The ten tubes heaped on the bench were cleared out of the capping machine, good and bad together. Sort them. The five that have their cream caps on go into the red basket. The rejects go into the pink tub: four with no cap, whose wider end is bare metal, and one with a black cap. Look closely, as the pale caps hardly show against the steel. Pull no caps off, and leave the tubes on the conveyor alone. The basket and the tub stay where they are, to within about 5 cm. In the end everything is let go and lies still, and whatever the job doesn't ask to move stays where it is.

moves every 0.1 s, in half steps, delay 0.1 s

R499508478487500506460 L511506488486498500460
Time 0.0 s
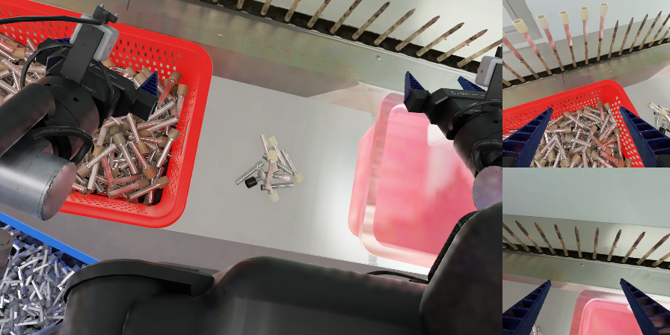C575 R616662320500557582600501500104e611659216 L483664318535558573590502456104e442637208

R496516456475500509460 L519514477474498500460
R496518428460502516460e559484534 L535518463458498500460
R493526404446502522460e658446521 L544526450443496500460
R500528395440500518469 L551524445436494503468
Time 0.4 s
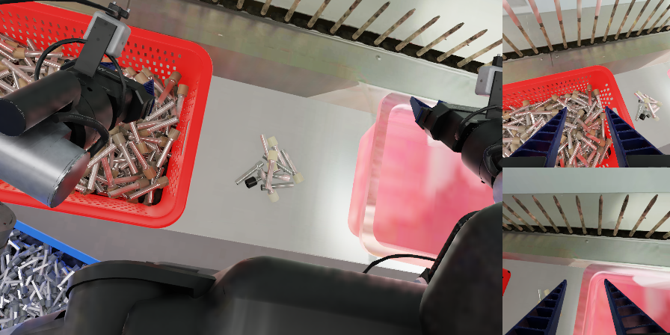C575 R613667308492575566599512497049e619655219 L488669311534575557591489460051e439636219

R502540381432500517485 L552532440428492506483
R503538387433502515500e613402503 L549528445434492507495
R499536393437502515500e573424502 L546526449439492508500e510458620
R499528419453502512500 L535520461452494507500e506454590
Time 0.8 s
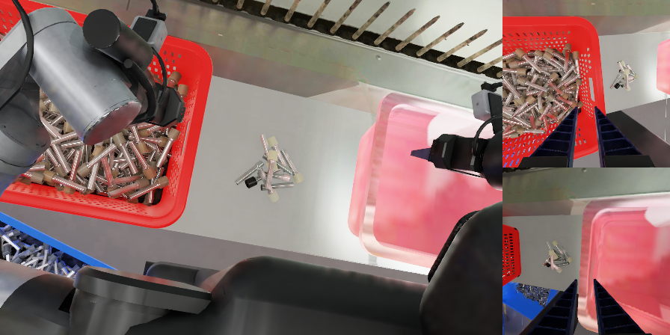C575 R612675280479596519596524487026e651636220 L501676296529595509594474479027e438631247

R498520442467504509500 L521516475467494507500
R498510470482502504500e514482500 L510510486482498504500
R501504492e510486501 L504502497e501492510
Le494490503
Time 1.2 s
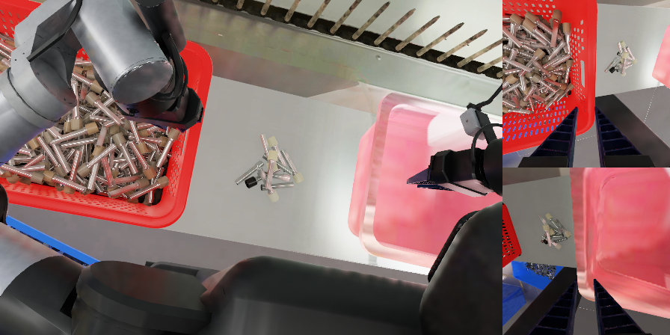C575 R612677273475597505595526482026e655632220 L503678292525597495595474484027e440626258

hold
hold
hold
L526510500500498502513
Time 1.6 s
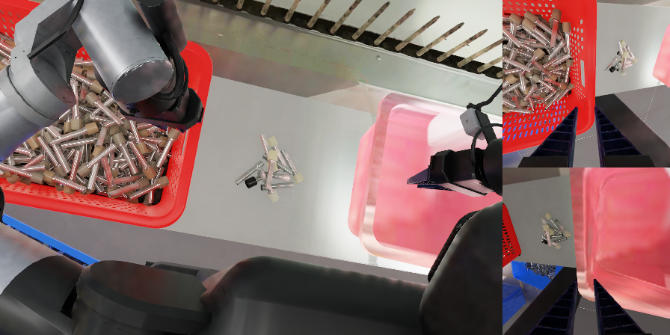C575 R612677273475597505595526482026e655631220 L503678292525597496595474484027e441626260

L553522501501498506513
L588540496501502510508e557512561
L610552495502502512500e581516574
L618566494502504514500
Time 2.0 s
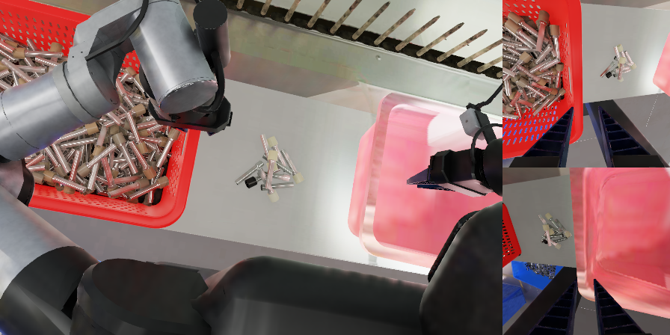C575 R612677273475597505595526482026e655631220 L516684293520598497597480486039e449629266

L616576494502502514500
L608588493500500514500
L600596494500500516500e616516535
L594600495500500516500e614508525
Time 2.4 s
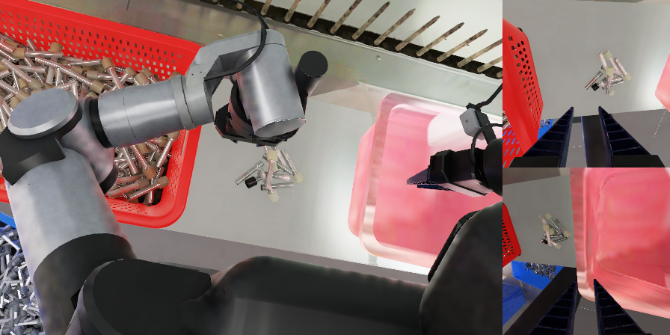C575 R612677273475597505595526482026e655631220 L543703292509600498599491487039e476638276

L585600500502500516500
L564580497502500512500
L546558500501500510500
L523530503
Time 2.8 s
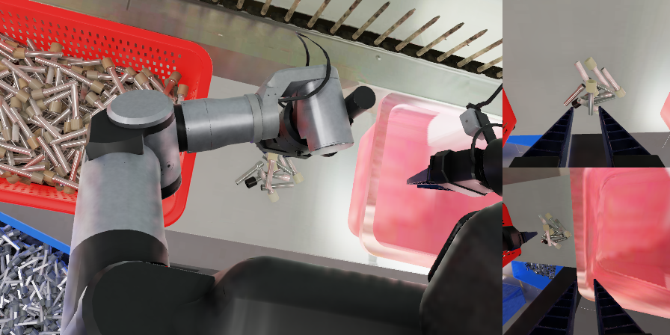C575 R612677273475597505595526482026e655631220 L558720292500600500599500486039e495640277

L506508501
hold
hold
hold
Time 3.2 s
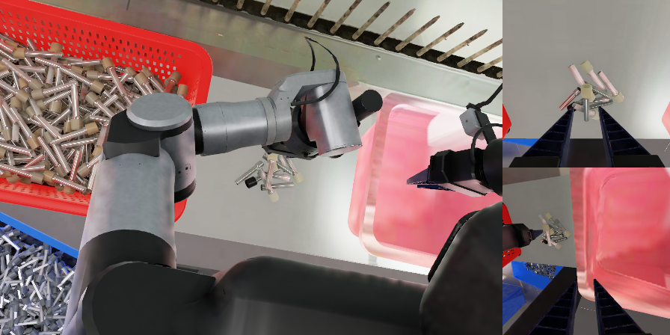C575 R612677273475597505595526482026e655631220 L559721292500600500599500486039e499640276

hold
L500526498
L501550496500504500500
L499552492
L499542496
L498534498
